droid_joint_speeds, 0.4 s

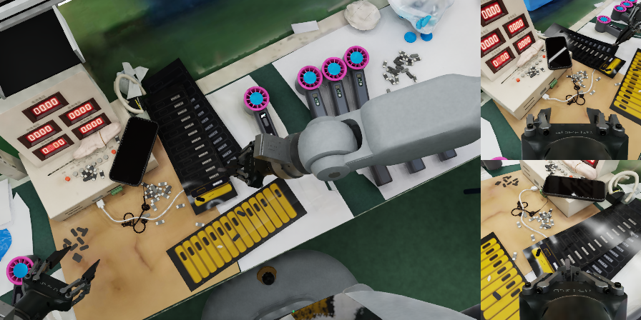R joints 7 49 -83 115 78 -29 19, 379 24 72, 28 52 -81, 88 -47 1, 8. L joints 57 25 37 -120 -67 -12 15, 307 342 145, 47 -47 -74, -71 -71 0, 61. Camera 173 73 1010, 22 -9 -97, -37 -93 0

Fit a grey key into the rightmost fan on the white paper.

[-0.25, -0.81, -0.13, 0.59, -0.05, 0.34, 0.62, 0.95, 0.00, 0.00, 0.00, 0.00, 0.00, 0.00, 0.00, 0.40]
